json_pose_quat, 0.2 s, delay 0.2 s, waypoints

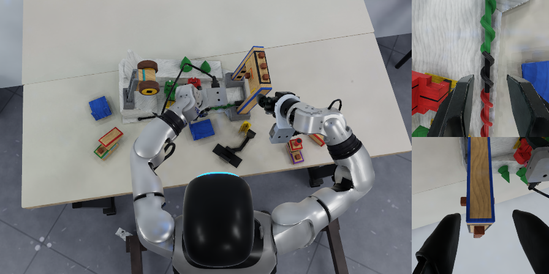R 329 -135 199, 61 29 -73, -11 95 28, 47. L 372 26 41, 19 -26 -95, -98 -11 -16, 30. Camera -32 36 1013, 31 -1 -95, -4 -100 0
{"right": {"position": [0.329, -0.135, 0.199], "rotation": [0.331, -0.007, 0.931, 0.154], "gripper": 0.047}, "left": {"position": [0.372, 0.026, 0.041], "rotation": [0.033, 0.728, -0.666, 0.159], "gripper": 0.030}}

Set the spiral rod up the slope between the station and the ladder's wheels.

{"right": {"position": [0.328, -0.135, 0.200], "rotation": [0.327, -0.010, 0.932, 0.152], "gripper": 0.049}, "left": {"position": [0.376, 0.024, 0.029], "rotation": [0.028, 0.727, -0.667, 0.160]}}
